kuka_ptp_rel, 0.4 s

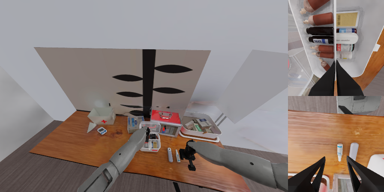R joints -42 -58 87 95 56 32 50, 413 -294 123, -4 0 -100, 8 100 -1, 59. L joints 24 15 -45 -72 -57 33 69, 576 48 123, 16 0 -99, -99 4 -16, 2. Torso joints -150. Base. Camera 151 59 975, 81 0 -58, 1 -100 0

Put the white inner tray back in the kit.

R: GRIP(59.8)
L: PTP_REL {A1 0.04, A2 -1.09, A3 0.17, A4 2.75, A5 0.72, A6 -1.03, A7 -1.78}
L: GRIP(0.0)
